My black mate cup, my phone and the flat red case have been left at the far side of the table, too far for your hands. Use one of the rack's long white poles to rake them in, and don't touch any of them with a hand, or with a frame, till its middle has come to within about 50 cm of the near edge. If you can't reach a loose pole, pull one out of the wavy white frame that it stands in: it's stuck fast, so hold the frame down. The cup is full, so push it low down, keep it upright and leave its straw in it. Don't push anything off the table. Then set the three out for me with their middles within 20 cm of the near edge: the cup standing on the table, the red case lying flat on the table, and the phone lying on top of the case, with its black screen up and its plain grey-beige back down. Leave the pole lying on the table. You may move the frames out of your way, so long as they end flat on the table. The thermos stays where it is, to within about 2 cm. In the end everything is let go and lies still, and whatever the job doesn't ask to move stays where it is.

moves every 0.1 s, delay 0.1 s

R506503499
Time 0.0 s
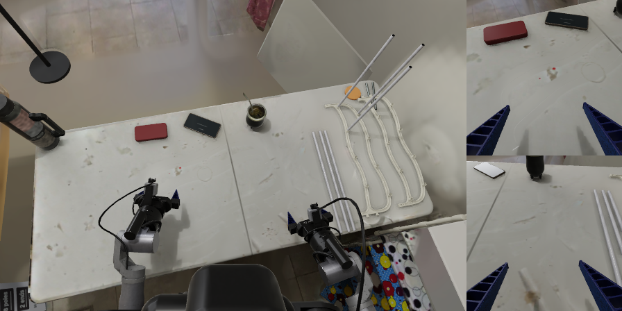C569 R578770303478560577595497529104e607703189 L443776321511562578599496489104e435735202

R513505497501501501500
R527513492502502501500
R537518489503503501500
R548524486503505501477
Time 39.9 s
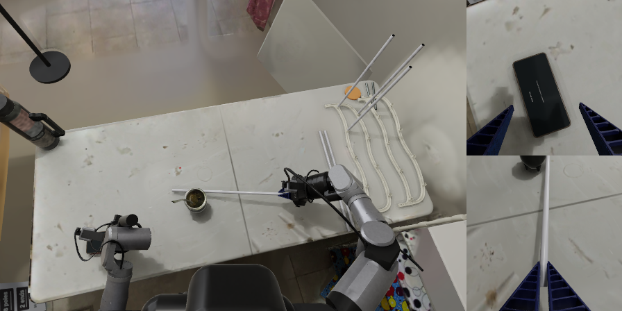C569 R557778317434575499497499600012e601686262 L394779273445583509516499599093e422733206

R494501483499494500490
R495501483499493499490
R495502482500493499490
R495500485500494500490
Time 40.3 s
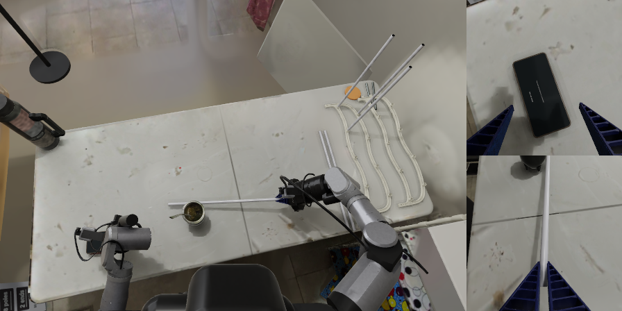C569 R554778310435575492487499599012e602685261 L394779273445583509516499599093e422733206

R496501486499495500490
R498501488499497500490
R499501492
R501501495
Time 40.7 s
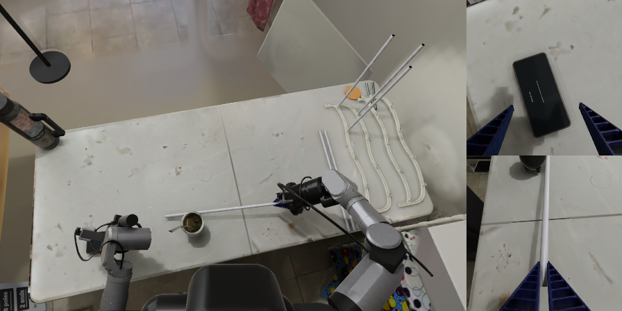C569 R553778307435575489483499599012e603684261 L394779273445583509516499599093e422733206

R501502496
R502502497
R502502498
R501502498
R501502498
R501501498
hold
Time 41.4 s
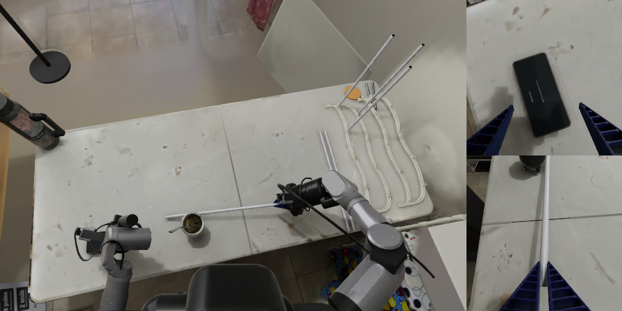C569 R553778306435575489483500599012e603684260 L394779273445583509516499599093e422733206

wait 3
R500501499500501501490
R499503499500504501490
R498507500500509503490
R497511501500512505490
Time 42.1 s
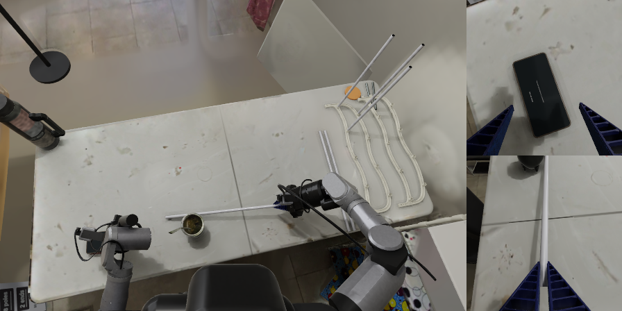C569 R553779306434574492487500599011e604685259 L394779273445583509516499599093e422733206

R498521499500513506490
R496528499501514507490
R496533498500513507490
R497534499500512507490
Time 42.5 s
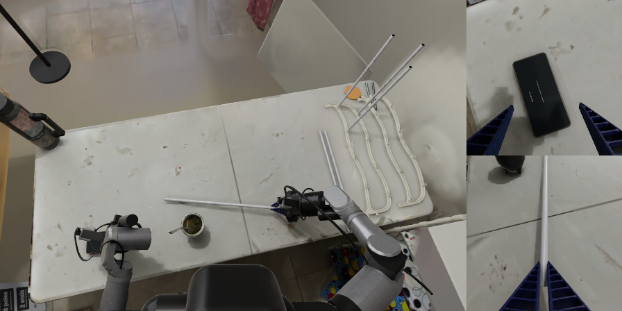C569 R551789305427568505506499600011e605692254 L394779273445583509516499599093e422733206

R499528501500509504490
R502522501500505502490
R501511504
R501507502
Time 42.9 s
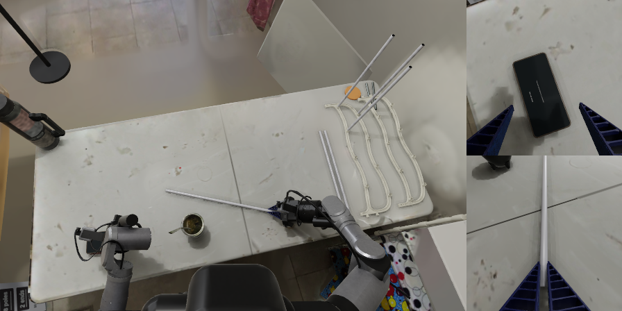C569 R550799304424564512515500599011e601702251 L394779273445583509516499599093e422733206

R501502503500501499529
R500501502500501500529
R500499502501501500522
R500499503
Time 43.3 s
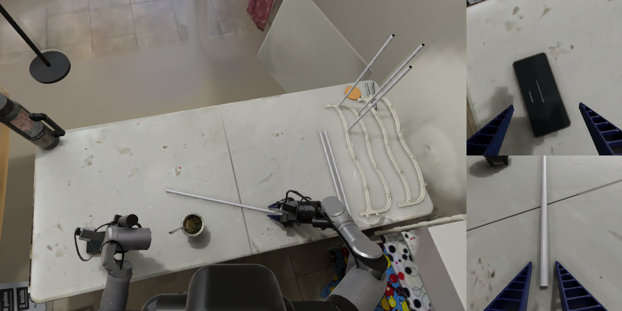C569 R550801304424564512516500599037e600703251 L394779273445583509516499599093e422733206

R501499502
R501500502
hold
R502495500
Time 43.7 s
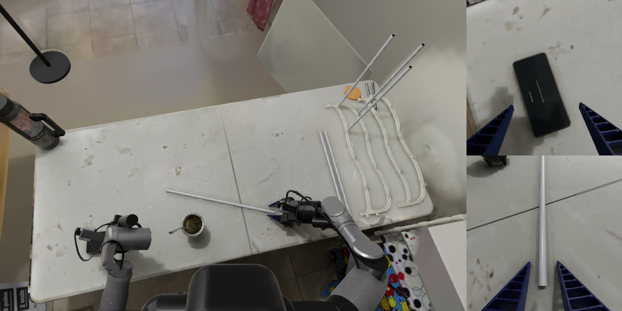C569 R551800305424564513516500599040e601703251 L394779273445583509516499599093e422733206

R504491500
R509482499
R511474498
R513468495
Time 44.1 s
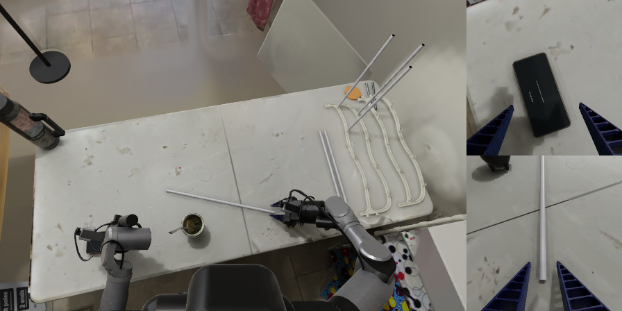C569 R554794304424564513517500599040e606697249 L394779273445583509516499599093e422733206

R513464493
R513464491
R511465490
R508474492
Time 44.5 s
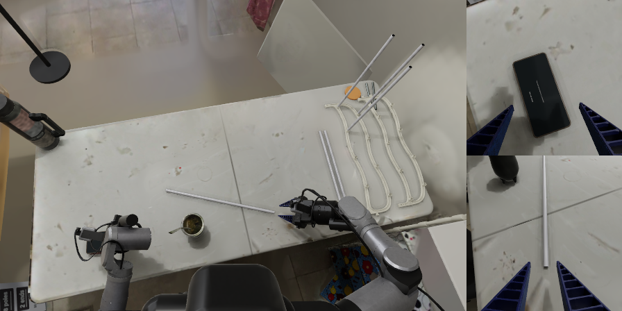C569 R560779301424564513517500599040e614686244 L394779273445583509516499599093e422733206

R505482495
R502492497
R501497499
hold
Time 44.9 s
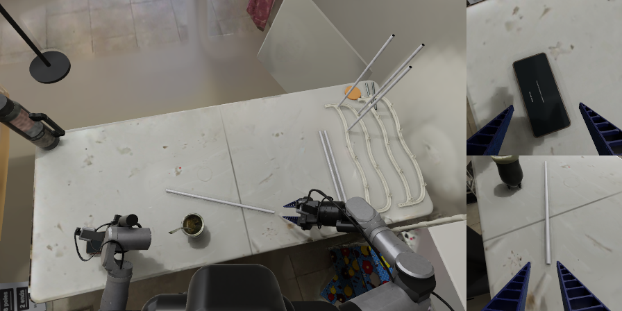C569 R561774299424564513516499599040e616680242 L394779273445583509516499599093e422733206

hold
hold
hold
hold
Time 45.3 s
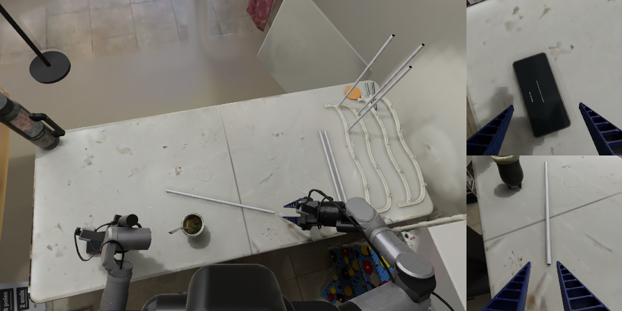C569 R561774299424564513517499599040e616680242 L394779273445583509516499599093e422733206

hold
hold
hold
hold
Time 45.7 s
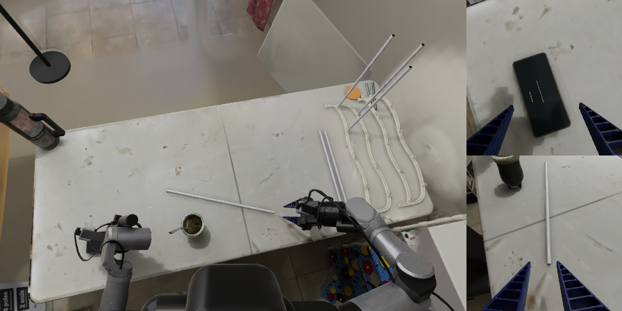C569 R561774299424564513517499599040e616680242 L394779273445583509516499599093e422733206

hold
hold
hold
hold
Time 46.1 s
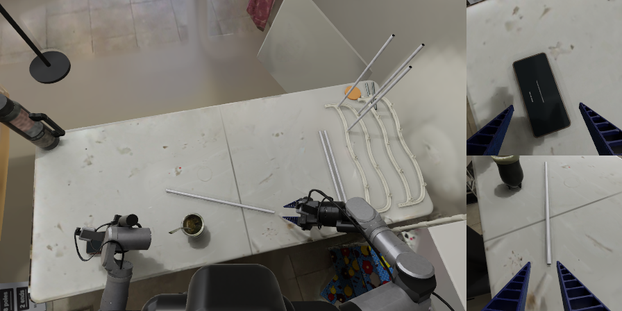C569 R561774299424564513517499599040e616680242 L394779273445583509516499599093e422733206

done
